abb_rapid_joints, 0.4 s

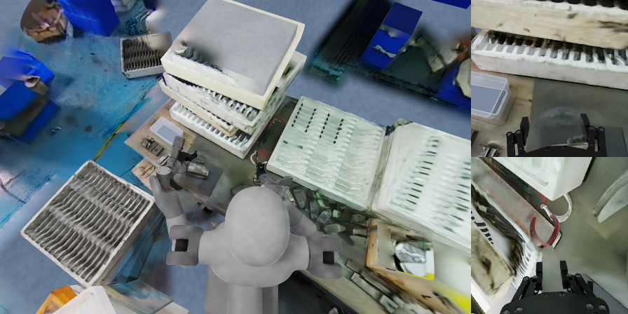R joints 9 16 -44 -120 97 -48 -72, 416 -32 161, 69 17 -70, -72 7 -69, 23. L joints 1 10 -25 -115 23 52 -58, 469 335 197, 79 -20 -57, -25 -97 -2, 71. Camera -39 59 1312, 40 2 -92, 7 -100 0
T_ROB_R: MoveAbsJ [9.5,15.6,-44.2,-120.1,96.7,-48.2,-71.6], vmax, fine, tool0;
T_ROB_R: g_MoveTo 22.8;
T_ROB_L: MoveAbsJ [0.8,10.4,-24.9,-115.0,22.8,52.3,-58.1], vmax, fine, tool0;
T_ROB_L: g_MoveTo 70.6;

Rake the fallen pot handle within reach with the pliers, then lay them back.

T_ROB_R: MoveAbsJ [-1.9,29.4,-48.0,-125.9,97.9,-39.3,-50.0], vmax, fine, tool0;
T_ROB_R: g_MoveTo 0.0;
